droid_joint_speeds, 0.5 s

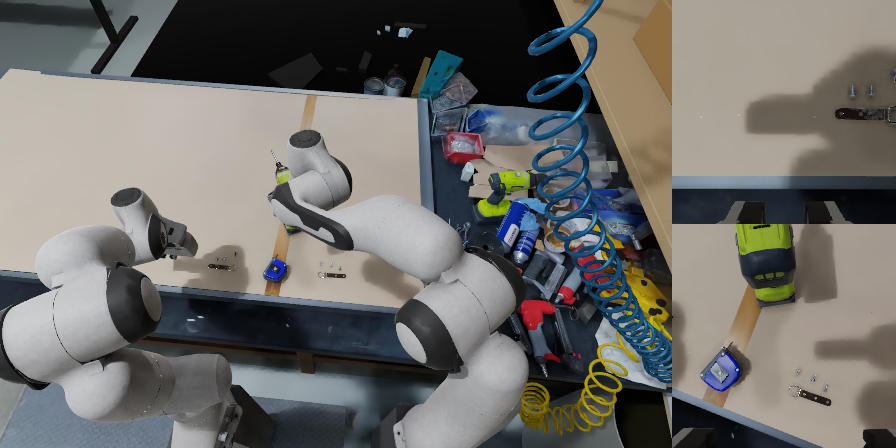R joints 33 10 6 -107 -1 117 63, 475 71 284, 1 0 -100, 36 -93 0, 71. L joints 15 -10 12 -153 4 143 68, 371 483 153, 0 0 -100, -1 -100 0, 19. Camera -127 -40 1154, 55 3 -83, 9 -100 2

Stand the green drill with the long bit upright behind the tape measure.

[0.00, 0.00, 0.00, 0.00, 0.01, 0.00, 0.00, 0.00, 0.00, 0.00, 0.00, 0.00, 0.00, 0.00, 0.00, 0.75]
